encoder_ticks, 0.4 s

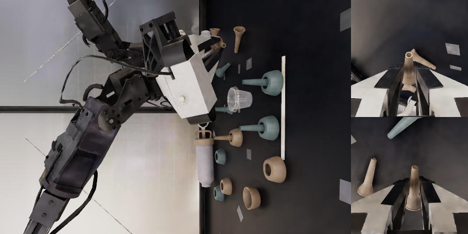R joints -35 18 13 1 65 -7, 216 -148 48, -9 -8 -99, 88 -47 -4, 9. L joints 0 28 0 34 34 78, 63 -101 81, 31 -52 -80, 29 85 -44, 9. Camera -311 7 198, 99 2 -14, -14 0 -99
1650,2257,2201,2058,2791,1969,9,2042,2361,2053,2435,2435,2938,9

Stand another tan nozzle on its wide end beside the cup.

1649,2111,2384,2153,2551,1980,0,2081,2263,2177,2371,2317,2811,0
